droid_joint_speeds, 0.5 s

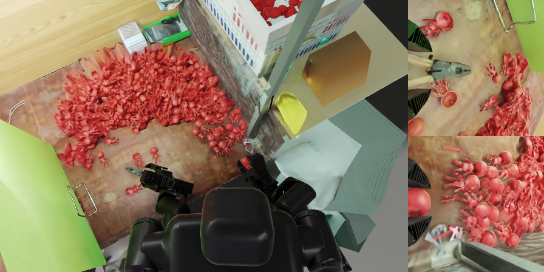R joints 23 -23 12 -154 -30 76 -15, 314 -115 64, 63 29 -72, 42 -91 0, 37. L joints 28 6 -15 -134 37 5 89, 278 315 60, 34 69 -64, 94 -32 14, 51. Camera 66 59 1220, 31 0 -95, -4 -100 -1

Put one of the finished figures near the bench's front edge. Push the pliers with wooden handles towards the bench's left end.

[-0.59, 0.00, 0.60, 0.21, -0.02, 0.19, 0.05, 1.00, -0.02, 0.09, 0.52, -0.15, 0.49, 0.66, -0.03, 0.89]
